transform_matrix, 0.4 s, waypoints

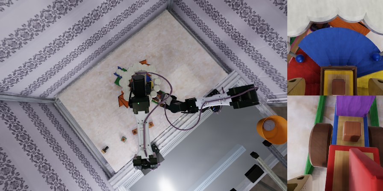R 229 -42 35, 66 32 -68, 44 -90 0, 50. L 392 16 199, 42 -35 -84, -65 -76 0, 64. Camera 259 98 950, 9 -6 -99, -65 -76 -1
right matrix: 0.609 0.442 0.659 0.229 0.299 -0.897 0.325 -0.042 0.735 0.000 -0.678 0.035; gripper: 0.050
left matrix: 0.637 -0.645 0.421 0.392 -0.542 -0.764 -0.351 0.016 0.548 -0.005 -0.836 0.199; gripper: 0.064

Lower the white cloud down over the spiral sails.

right matrix: 0.582 0.394 0.711 0.213 0.263 -0.919 0.294 -0.058 0.769 0.016 -0.639 0.069
left matrix: 0.615 -0.658 0.434 0.384 -0.560 -0.753 -0.346 0.032 0.555 -0.030 -0.832 0.235; gripper: 0.065
